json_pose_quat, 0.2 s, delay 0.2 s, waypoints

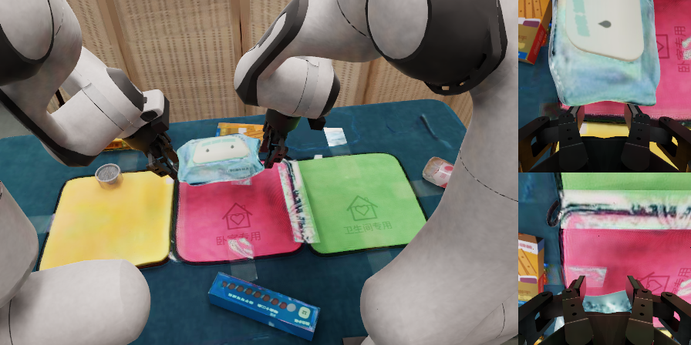R 465 -53 103, -1 28 -96, -100 -7 -1, 47. L 449 169 102, 3 -41 -91, -100 -8 0, 47. Camera -183 -1 771, 66 -3 -75, -7 -100 -2
{"right": {"position": [0.465, -0.053, 0.103], "rotation": [0.100, -0.725, 0.673, 0.103], "gripper": 0.047}, "left": {"position": [0.449, 0.169, 0.102], "rotation": [0.143, 0.719, -0.663, 0.155], "gripper": 0.047}}

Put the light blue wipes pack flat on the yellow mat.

{"right": {"position": [0.440, 0.019, 0.103], "rotation": [0.103, -0.726, 0.671, 0.109], "gripper": 0.046}, "left": {"position": [0.423, 0.221, 0.102], "rotation": [0.150, 0.716, -0.663, 0.158]}}
